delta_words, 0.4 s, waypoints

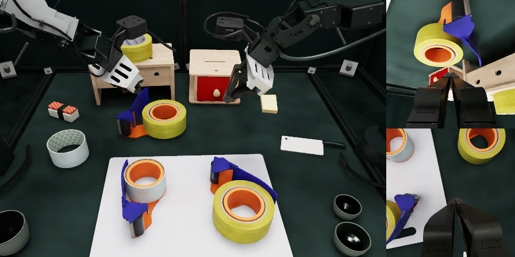R 80 353 539, -57 82 5, 10 1 99, 0. L -123 382 607, 42 79 44, -71 -1 70, 0. Camera 510, 1 63 77, 100 -2 0

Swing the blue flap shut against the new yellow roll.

R right 42 down 7 near 13 ccw 4 tipleft 1 L left 27 down 24 away 56 ccw 9 tipleft 1
